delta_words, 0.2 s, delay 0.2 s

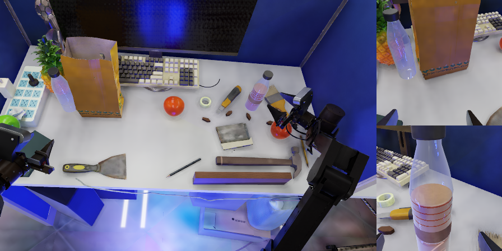R 401 731 558, -71 11 70, 70 1 71, 81. L -323 648 314, 28 35 89, 96 -1 -30, 57. Camera 846, 9 86 51, 99 -10 0

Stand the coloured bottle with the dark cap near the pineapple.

R left 45 down 6 away 44 tipaway 0 open 1 L right 0 open 1
